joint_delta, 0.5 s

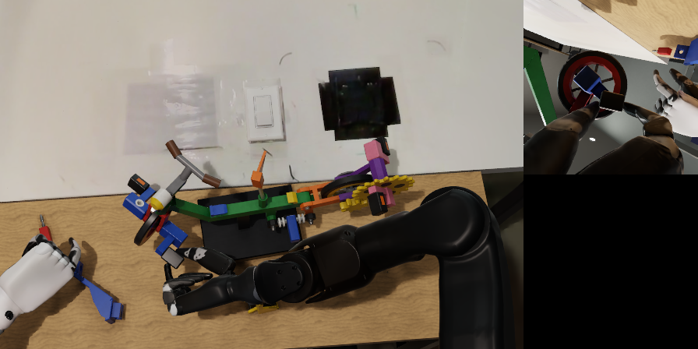R joints -88 -21 106 -11 -112 3 3, 387 122 131, 75 59 -31, -66 68 -31, 21, tips 15 89 169, 14 128 188, 6 91 124, -8 97 116, -31 110 118. L joints -23 65 -42 4 89 -2 35, 445 318 63, 76 -4 -65, 22 -92 31, 37, tips -12 93 164, -12 151 170, -3 110 116, 11 112 111, 35 114 109. Camera 139 15 1118, 35 -4 -94, -12 -99 0

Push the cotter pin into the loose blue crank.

R503500500501498501494479t500500500i500500500 L475507471509570480455500t500501500i500499500
